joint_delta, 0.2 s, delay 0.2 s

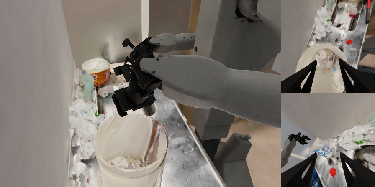R joints 20 -28 4 121 -74 -32 12, 457 -125 412, 65 76 -10, 41 -46 -79, 67. L joints 15 73 -18 -112 22 43 65, 504 328 487, 20 -47 -86, -92 -38 -1, 63. Torso joints -65. Base. Camera 545 842 909, -12 -81 -58, -99 15 0

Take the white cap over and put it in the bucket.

R500500500500500500500501 L500501501500501501500502 B500500500
